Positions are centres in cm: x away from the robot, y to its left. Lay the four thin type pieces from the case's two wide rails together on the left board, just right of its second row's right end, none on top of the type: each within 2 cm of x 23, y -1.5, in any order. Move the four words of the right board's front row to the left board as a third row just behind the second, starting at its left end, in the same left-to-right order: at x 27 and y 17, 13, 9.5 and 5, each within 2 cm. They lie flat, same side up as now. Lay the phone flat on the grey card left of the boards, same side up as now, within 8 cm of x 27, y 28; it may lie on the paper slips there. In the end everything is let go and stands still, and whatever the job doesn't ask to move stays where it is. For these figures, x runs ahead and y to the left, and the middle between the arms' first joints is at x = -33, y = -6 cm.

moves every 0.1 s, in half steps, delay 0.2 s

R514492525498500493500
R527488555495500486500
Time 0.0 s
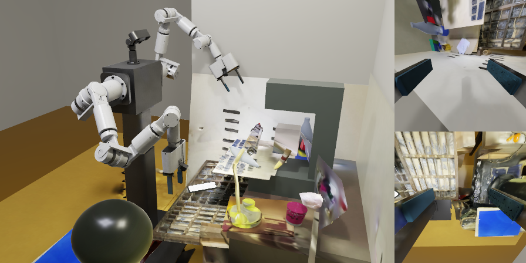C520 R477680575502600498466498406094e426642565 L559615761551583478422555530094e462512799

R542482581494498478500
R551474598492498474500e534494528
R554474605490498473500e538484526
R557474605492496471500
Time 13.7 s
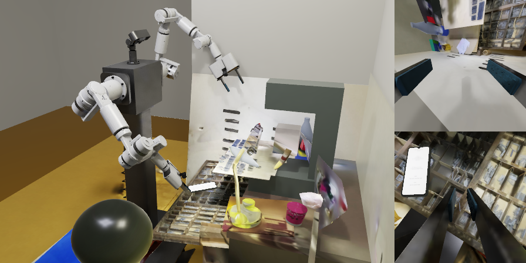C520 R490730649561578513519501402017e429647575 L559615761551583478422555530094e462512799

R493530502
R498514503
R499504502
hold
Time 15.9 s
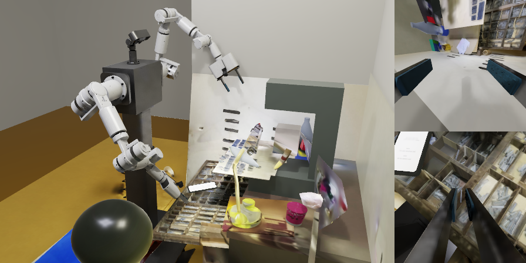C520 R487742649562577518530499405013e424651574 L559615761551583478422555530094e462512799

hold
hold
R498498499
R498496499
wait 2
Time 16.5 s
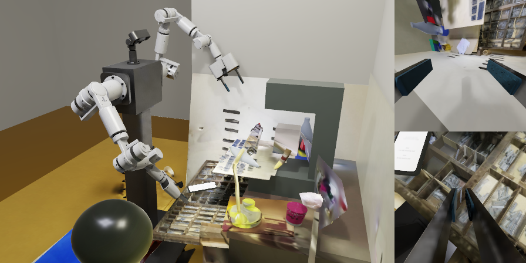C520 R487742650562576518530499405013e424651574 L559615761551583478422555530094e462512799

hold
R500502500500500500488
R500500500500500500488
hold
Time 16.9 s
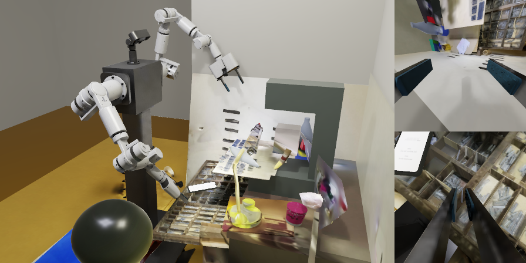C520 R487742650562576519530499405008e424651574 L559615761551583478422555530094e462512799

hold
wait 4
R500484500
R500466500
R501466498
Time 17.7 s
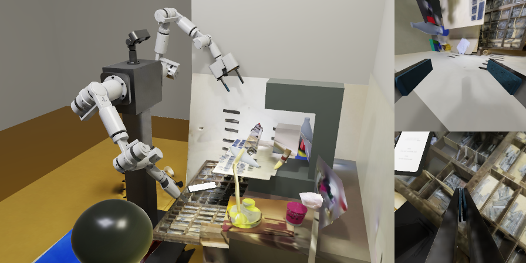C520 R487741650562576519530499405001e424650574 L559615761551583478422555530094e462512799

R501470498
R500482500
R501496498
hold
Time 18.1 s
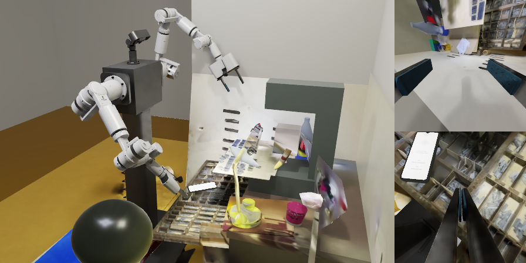C520 R487735650562576519530500404001e426648572 L559615761551583478422555530094e462512799

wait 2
R511478506500502500500
R523458512499504502500
R537434520499508502500
R546414525500510503500
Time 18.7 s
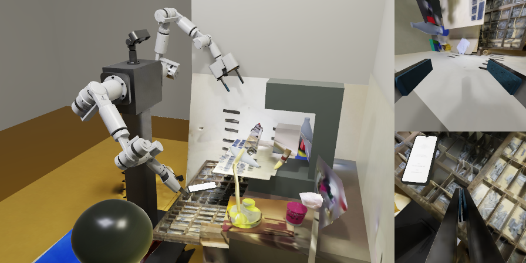C520 R488731650561577517528499404001e428646573 L559615761551583478422555530094e462512799

R550406527500510503500
R551404528499510502500
R551404528499510502500
R551406528500510503500
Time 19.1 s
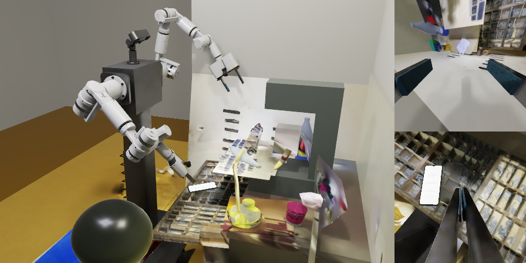C520 R498713655561578513521500402001e439639578 L559615761551583478422555530094e462512799

R551406528500510503500
R551404528500510503500
R556408529500510503500
R560412530499510502500
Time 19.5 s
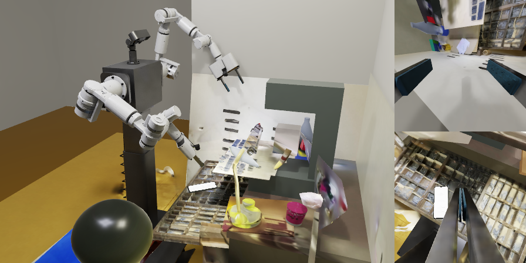C520 R509692661560579508513500401001e451630588 L559615761551583478422555530094e462512799

R574432531500512503500
R590450530500512503500
R597474527500512503500
R604494525500512503500
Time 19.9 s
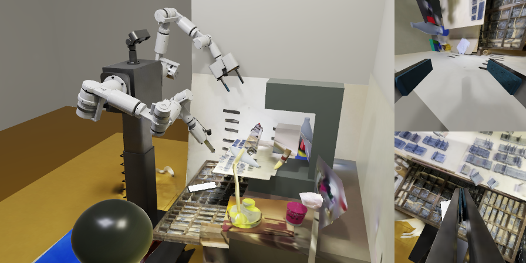C520 R525676667559581502504499400001e460620600 L559615761551583478422555530094e462512799

R590512520502508501500
R574524515502506501500
R544526505
R517526500
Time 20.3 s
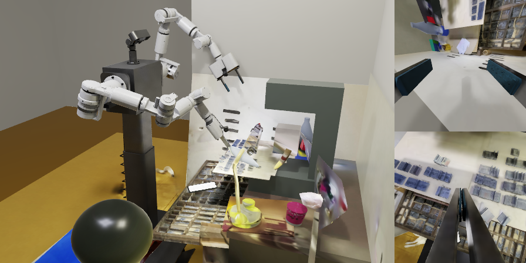C520 R546676671558582498497500400001e463616614 L559615761551583478422555530094e462512799

R506516499
R502504501
hold
hold
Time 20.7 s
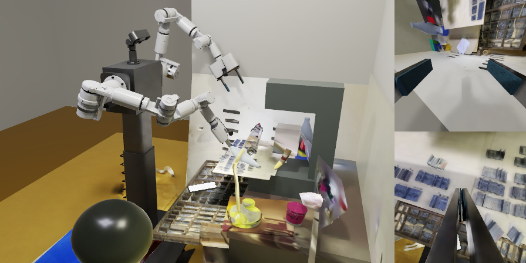C520 R550680671557582498495500400001e463617619 L559615761551583478422555530094e462512799

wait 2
R500502500
R502504501
R503504500
R503504500
R500504500
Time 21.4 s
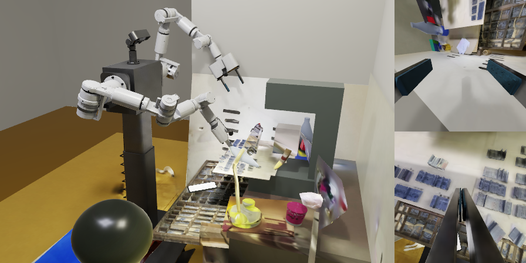C520 R550680671557582498496500400001e463617619 L559615761551583478422555530094e462512799

R500504500
R500504500
hold
R500504500
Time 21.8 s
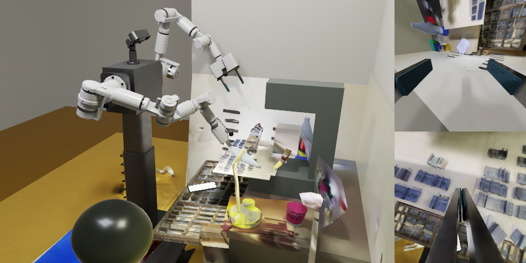C520 R550681671557582498496500400001e463617619 L559615761551583478422555530094e462512799

R500504500
hold
R500504500
R500504500
R500504500
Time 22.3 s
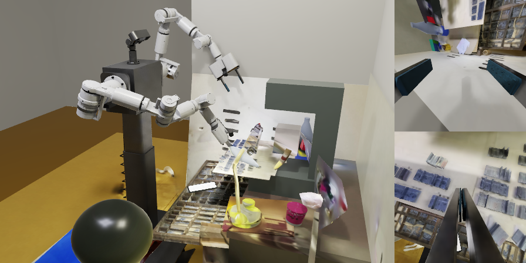C520 R550682672557582498496500400001e463618619 L559615761551583478422555530094e462512799

hold
R500504500
hold
R500500500
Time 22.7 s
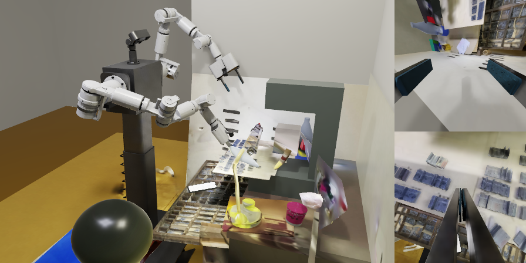C520 R551682672558582498496500400001e463618619 L559615761551583478422555530094e462512799

hold
R500500500
hold
R500500500500500500514
R498500499500500500511
R500500500500500500505
hold
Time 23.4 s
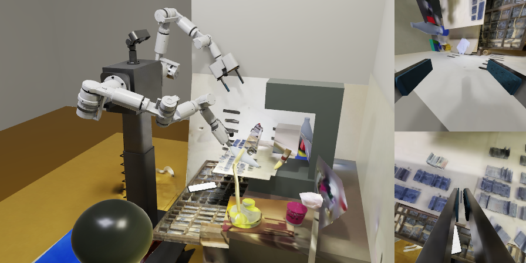C520 R551682672558582498496500400010e463618619 L559615761551583478422555530094e462512799

hold
hold
R487476500
R474454501
R435464494498496496500
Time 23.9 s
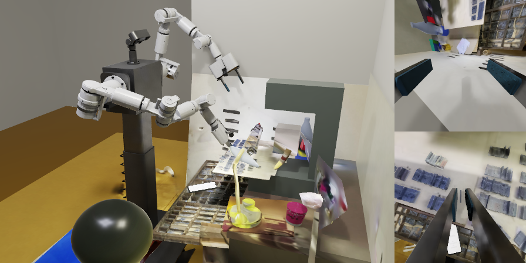C520 R550682672557582498496500400012e463618618 L559615761551583478422555530094e462512799

R400480487498494493500
R392506481496494495500
R394520481496494495500
R417556478498494496500
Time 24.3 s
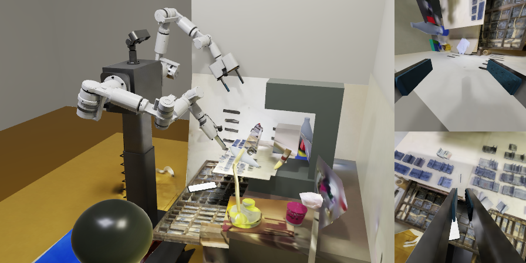C520 R534675671560580499499500400012e462619609 L559615761551583478422555530094e462512799

R439586475498494496500e463570460
R458602476498494496500e457576468
R474610478
R480612477498498499500
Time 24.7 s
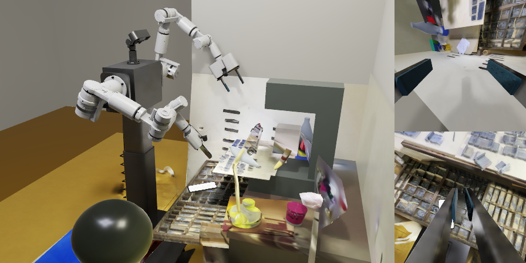C520 R517689667563578500504498400012e456629600 L559615761551583478422555530094e462512799

R480612477498496496500
R480612477
R480612480498496499500
R484602485e451554499
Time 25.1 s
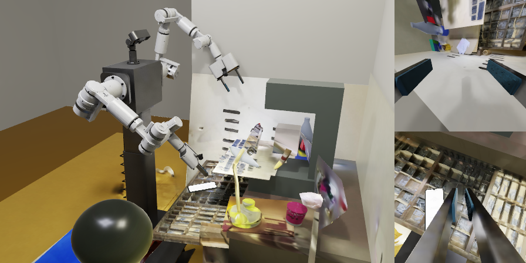C520 R513713662565576501506497400012e446642595 L559615761551583478422555530094e462512799

R486592489498498499500e454552505
R488564496
R492538501
R499518502
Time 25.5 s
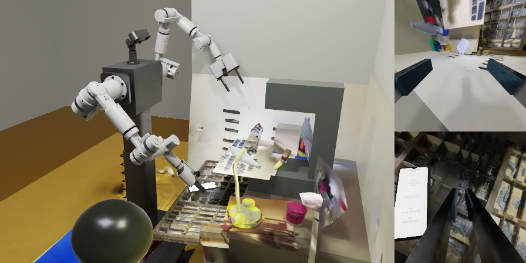C520 R510734658566576501508495400012e438652595 L559615761551583478422555530094e462512799

R500504500
hold
hold
hold
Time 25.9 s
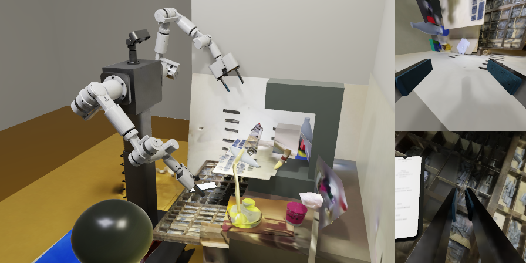C520 R509738658566576501508495400012e436654596 L559615761551583478422555530094e462512799

R500502503
R500504503
hold
R500502503503500500500
R502502504
R502502501
R500504500
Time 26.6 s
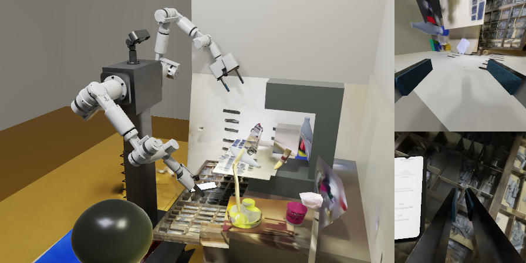C520 R509738659566575502508496400012e436654596 L559615761551583478422555530094e462512799

R500504500
R500502500
R500504500
hold
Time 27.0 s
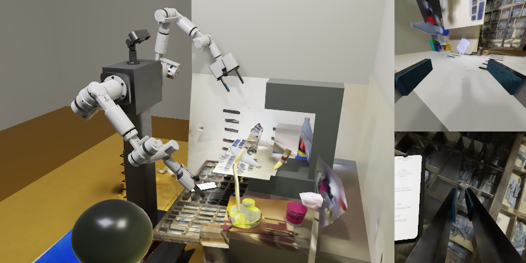C520 R509739659566575502508496400012e435655596 L559615761551583478422555530094e462512799

R499502502
R500502500
R500504500
hold
R500502500
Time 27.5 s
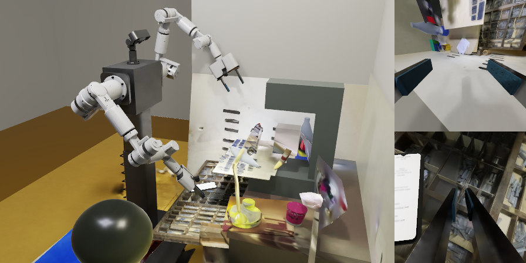C520 R509740658566575502508496400012e435655596 L559615761551583478422555530094e462512799

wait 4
R500502500
R500502500498500499500
R500502500
R499504502
R500504500
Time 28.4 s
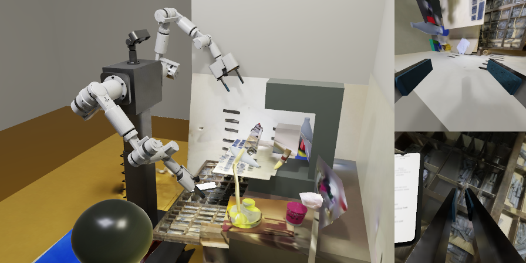C520 R510740659566575502508496400012e435655597 L559615761551583478422555530094e462512799

R500500500
R500500500
hold
R498500499
R498498499
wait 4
R498498499
R500496500
R500496500
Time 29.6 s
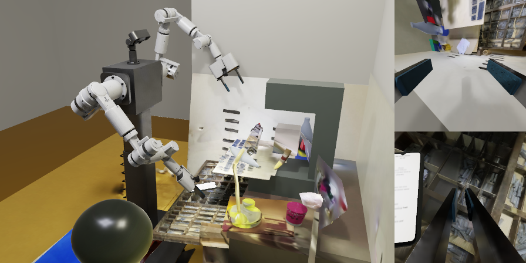C520 R509740659566575502508496400012e435655597 L559615761551583478422555530094e462512799

R498496499
R500494500
R500494500
R500498497
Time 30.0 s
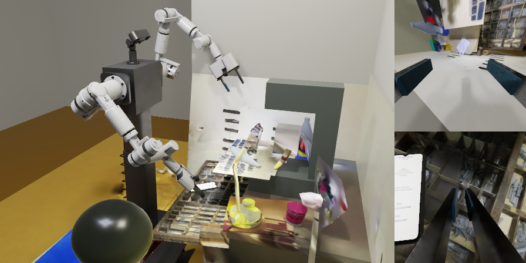C520 R509739659566575502508496400012e435655597 L559615761551583478422555530094e462512799

R498500496
hold
R500502500
hold
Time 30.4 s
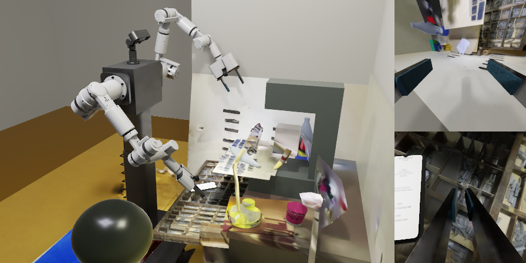C520 R509739659566575502508496400012e435655596 L559615761551583478422555530094e462512799

R500502500
R498504499
hold
R500502500
R502504501
R500504500
R500504500
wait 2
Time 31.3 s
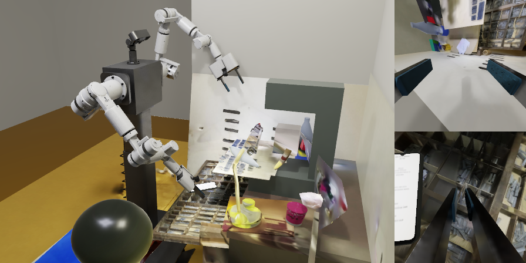C520 R509740658566575502508495400012e435655596 L559615761551583478422555530094e462512799

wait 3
R500502500
R500504500500500503500
R500504500
R500500500
hold
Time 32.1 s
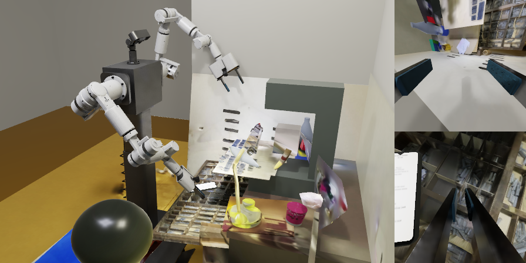C520 R509740658566576502507496400012e435655596 L559615761551583478422555530094e462512799

hold
R498498499
R498496499
hold
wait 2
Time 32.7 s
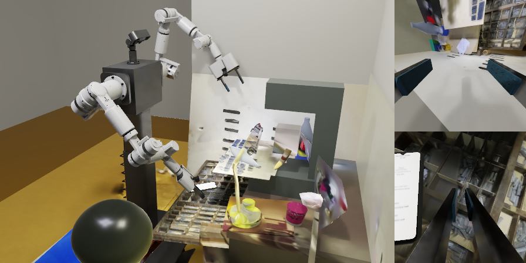C520 R509740659565576502507496400012e435655596 L559615761551583478422555530094e462512799

R498498499
R498496499
R500496500
R500496500
R500494500
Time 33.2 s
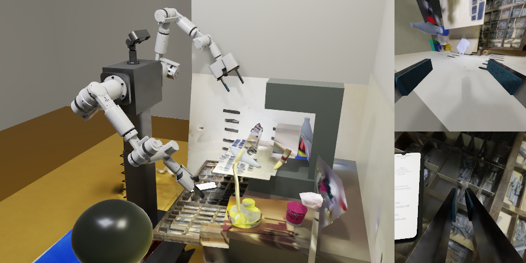C520 R509740659565576502507496400012e435655596 L559615761551583478422555530094e462512799

R500494500
R501498498
R505500496500500497500
hold
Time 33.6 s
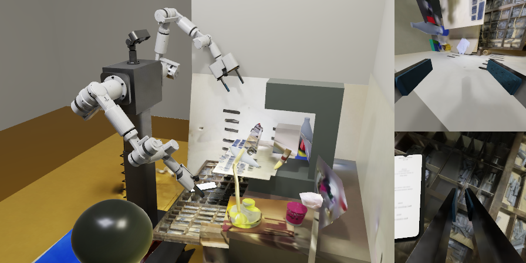C520 R509739659565576502508496400012e435654596 L559615761551583478422555530094e462512799

R500500500
R497502500
R498504499
hold
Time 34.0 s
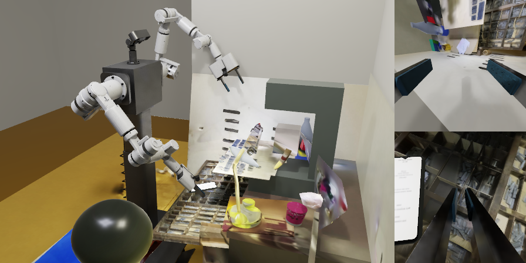C520 R510738658566575502508496400012e435654596 L559615761551583478422555530094e462512799

R500502500
R499504502
hold
R500502500
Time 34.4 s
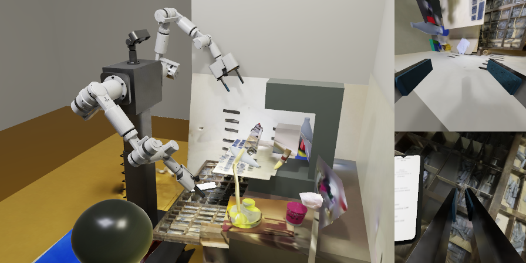C520 R509739658566575502508496400012e435655596 L559615761551583478422555530094e462512799

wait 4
R500498500
R500496500
R500496500
hold
R499498502
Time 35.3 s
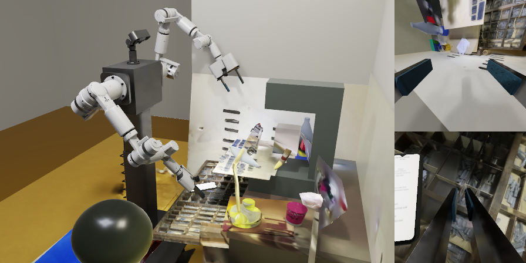C520 R509739658566575502508496400012e435655596 L559615761551583478422555530094e462512799

R498500503
hold
R499500502
hold
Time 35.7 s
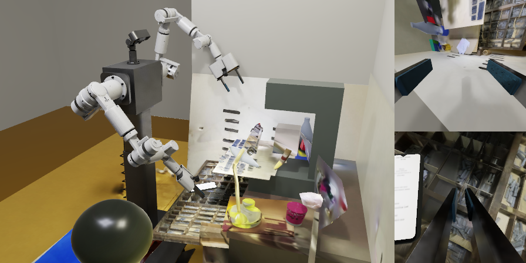C520 R509739658566575502508496400012e435655596 L559615761551583478422555530094e462512799

hold
R500502500
hold
R499502502
R500504500
hold
R500502500
R499504502
R499504502
R500504500
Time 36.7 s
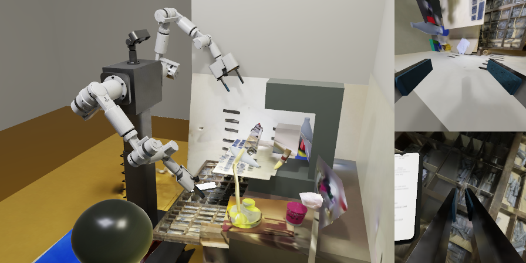C520 R509740658566575502508495400012e435655596 L559615761551583478422555530094e462512799

hold
hold
hold
hold
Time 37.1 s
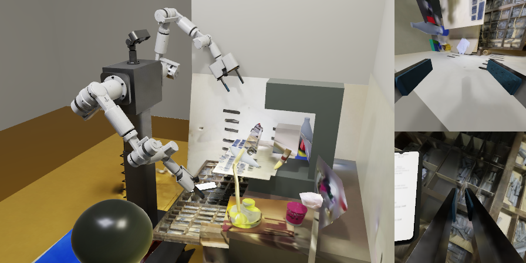C520 R509740658566575502508495400012e435655596 L559615761551583478422555530094e462512799

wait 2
R500498500
R500496500
R501496498
R500494500
R500494500
hold
R502500501
R503500502
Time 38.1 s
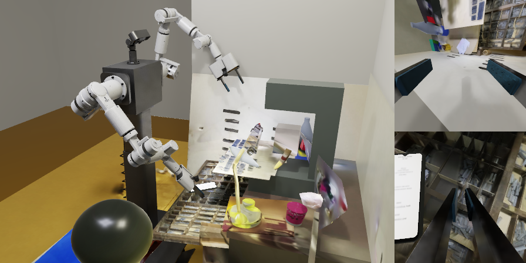C520 R509739659566575502508496400012e435655596 L559615761551583478422555530094e462512799

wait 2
R501502498
hold
R500502500
R500504500
R500504500
R500504500
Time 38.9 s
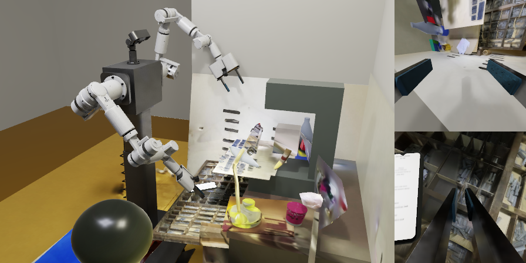C520 R509740658566575502507496400012e435655596 L559615761551583478422555530094e462512799

hold
hold
hold
hold
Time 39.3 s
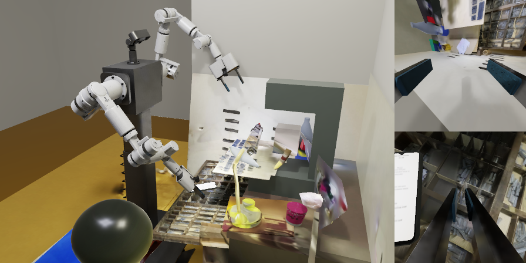C520 R509740658566575502507495400012e435655597 L559615761551583478422555530094e462512799

hold
R500502500
R502502501
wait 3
R500498500
R498496499
hold
hold
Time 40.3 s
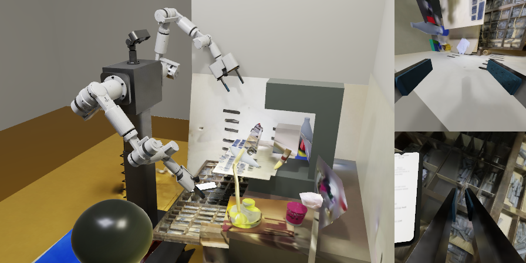C520 R509740659566575502508496400012e435655597 L559615761551583478422555530094e462512799

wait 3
R500502497
R501504496
hold
R502502501
R500504500
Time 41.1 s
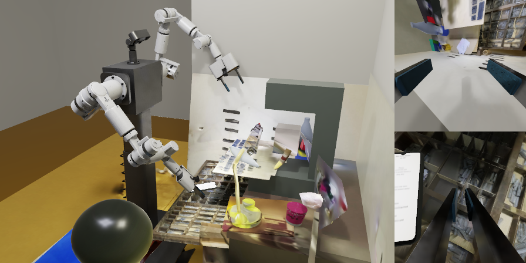C520 R509740659566575502508496400012e435655597 L559615761551583478422555530094e462512799

R499502502
R500504503
hold
R496512509
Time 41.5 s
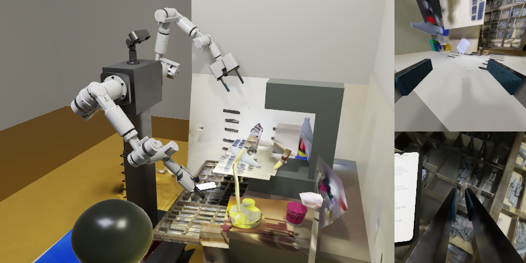C520 R509740658566575502508496400012e435655596 L559615761551583478422555530094e462512799

R497514510
R498508509e499502504
R496508509e499502504
R500500500500500500500
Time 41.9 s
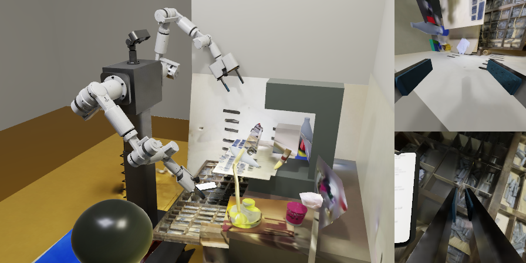C520 R510740657566575501507495400012e435655596 L559615761551583478422555530094e462512799

R500500500500500500500
R490510520
R495500506
R498500503
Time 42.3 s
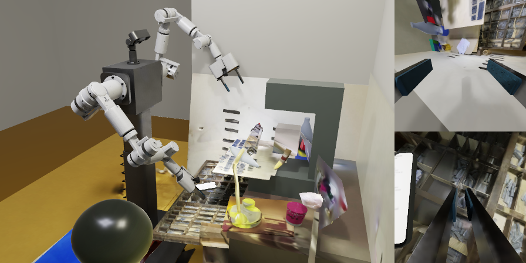C520 R510740656566575500507495400012e435655595 L559615761551583478422555530094e462512799

hold
hold
R500492500493486510512
R500484500485472516513
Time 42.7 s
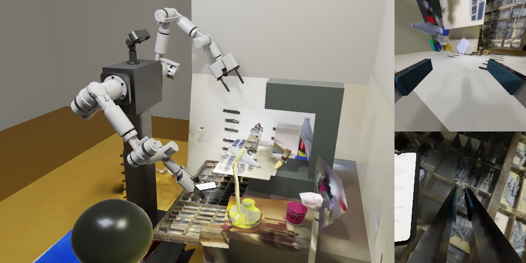C520 R509740657566575501507496400011e435654595 L559615761551583478422555530094e462512799

R504486498479460524505
R506492495474450531500
R509492494474448531500
R509494494474448531500
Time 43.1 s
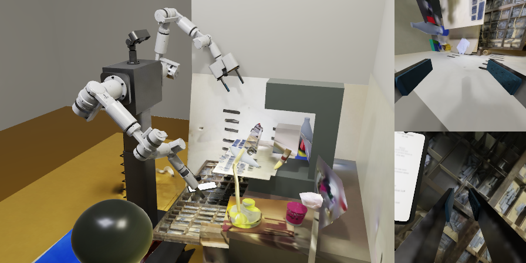C520 R508739657552585506534486407024e444645594 L559615761551583478422555530094e462512799

R508498496474450531500
R506500499474450531500
R502502501474452531500
R500504503476454529500e514498595
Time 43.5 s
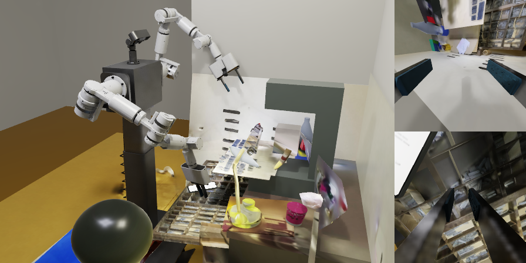C520 R510738655527596503573482434024e454632601 L559615761551583478422555530094e462512799

R499504504482466521500e505504581
R495504506489478514500
R496502505494488508500
hold
